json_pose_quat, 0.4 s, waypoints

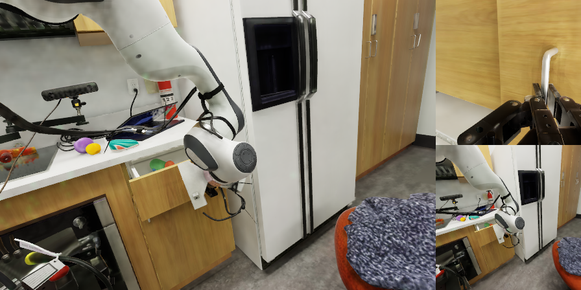R 580 136 29, 19 85 -50, 12 48 87, 11. Camera 186 -446 389, 62 72 -32, 71 -69 -15
{"arm": {"position": [0.580, 0.136, 0.029], "rotation": [0.054, 0.101, 0.859, 0.499], "gripper": 0.011}}

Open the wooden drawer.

{"arm": {"position": [0.563, 0.063, 0.028], "rotation": [0.055, 0.106, 0.871, 0.476], "gripper": 0.000}}
